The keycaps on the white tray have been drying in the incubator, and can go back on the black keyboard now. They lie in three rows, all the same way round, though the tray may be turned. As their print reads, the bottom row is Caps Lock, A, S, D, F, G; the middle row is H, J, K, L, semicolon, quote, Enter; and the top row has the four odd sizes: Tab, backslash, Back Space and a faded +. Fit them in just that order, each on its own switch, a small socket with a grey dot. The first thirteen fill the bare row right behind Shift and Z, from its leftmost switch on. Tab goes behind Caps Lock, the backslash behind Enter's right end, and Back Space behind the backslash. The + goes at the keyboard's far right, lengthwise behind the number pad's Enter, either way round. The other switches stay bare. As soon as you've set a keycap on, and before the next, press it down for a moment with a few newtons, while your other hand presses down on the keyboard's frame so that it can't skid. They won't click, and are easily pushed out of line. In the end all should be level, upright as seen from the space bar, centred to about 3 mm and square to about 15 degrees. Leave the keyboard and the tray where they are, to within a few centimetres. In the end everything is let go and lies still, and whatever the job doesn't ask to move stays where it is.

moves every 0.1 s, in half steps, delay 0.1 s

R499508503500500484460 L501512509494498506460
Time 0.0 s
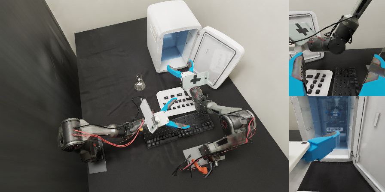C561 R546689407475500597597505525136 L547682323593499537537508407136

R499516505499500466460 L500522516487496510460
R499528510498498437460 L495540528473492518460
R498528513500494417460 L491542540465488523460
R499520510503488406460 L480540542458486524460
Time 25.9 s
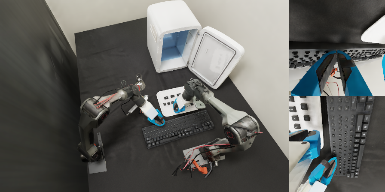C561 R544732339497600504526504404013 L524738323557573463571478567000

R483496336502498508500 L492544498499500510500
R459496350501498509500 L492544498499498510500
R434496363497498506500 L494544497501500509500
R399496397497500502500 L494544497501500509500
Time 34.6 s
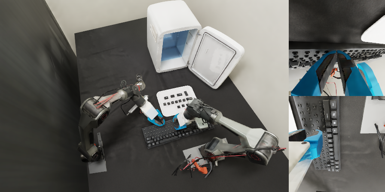C561 R545732326498600504524505403028 L524738323557573463571478567000

R522492633497500499500 L492542498499500510500
R519496621 L492542498499500510500
R514500608498500501500 L494542497501500509500
R506506575497500502500 L494542497501500509500
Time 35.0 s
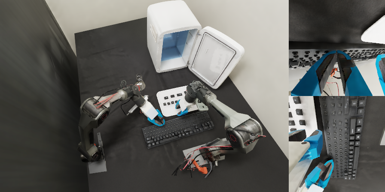C561 R550733347500600503523503403028 L524738323557573463571478567000

R500510551497500502500 L494542497501500509500
R495506528 L494542497501500509500
R492498514 L492542498501500509500
R491492508 L492542498501500509500
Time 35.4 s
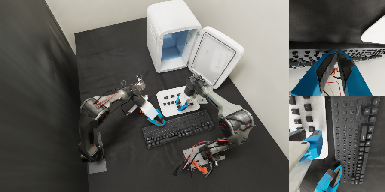C561 R551735352502600501523500403028 L524738323557573463571478567000

R490490506 L494542497501500509500
R490490506 L494542497499500510500
R491490508 L492542498499500510500
R491494505 L494542497501500509500
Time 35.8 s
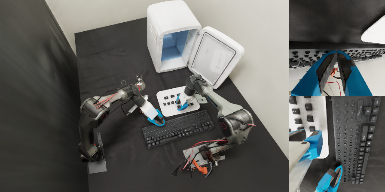C561 R551735353500600501523501403028 L524738323557573463571478567000

R496496500 L494542497501500509500
L492542498501500509500
L492542498501500509500
L494542497501500509500
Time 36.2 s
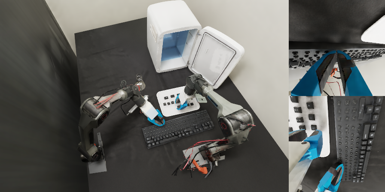C561 R550734354499600501523502403028 L524738323557573463571478567000

L494542497499500510500
R505508501497500499500 L492542498499500510500
R511516503 L494542497501500509500
R514520504 L494542497501500509500
R513520502 L492544498501500509500
R509518499 L492544498501500509500
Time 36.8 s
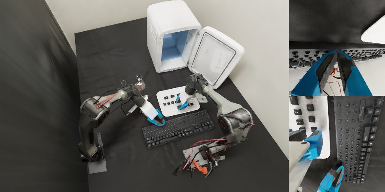C561 R551736355499600501523501403028 L524738323557573463571478567000

R509520495496500498500 L492544498501500509500
R508522493 L494544497499500510500
R509524492494500497500 L494544497499500510500
R509520495 L492544498499500510500
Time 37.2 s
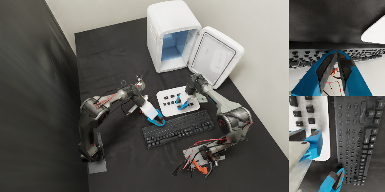C561 R552738355500600499523500403028 L524738323557573463571478567000

R508516493 L494544497501500509500
R504510495 L494544497501500509500
R502506496 L492544498501500509500
R502506496 L494544497499500510500
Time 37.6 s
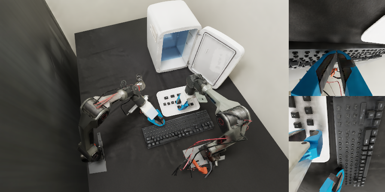C561 R553739355500600498523498403028 L524738323557573463571478567000

R504506495 L494544497499500510500
R502506496 L494544497501500509500
R502506496 L494544497501500509500
R502504496 L492544498501500509500
L492544498499500510500
L494544497499500510500
